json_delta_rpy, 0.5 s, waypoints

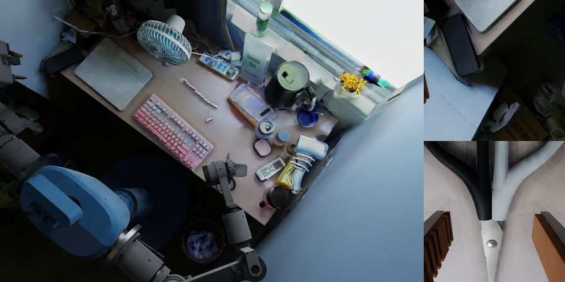R 419 -279 36, 3 3 -100, -56 83 1, 40. L 227 487 351, 30 -2 -95, -64 -74 -19, 68. Camera 304 -301 1421, 12 11 -99, 63 -78 -1

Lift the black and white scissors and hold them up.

{"right": {"position": {"x": 0.4, "y": -0.7, "z": -21.5}, "rotation": {"roll": 0.2, "pitch": -0.4, "yaw": -0.2}, "grip": 0.58}, "left": {"position": {"x": 0.1, "y": -0.1, "z": 0.0}}}
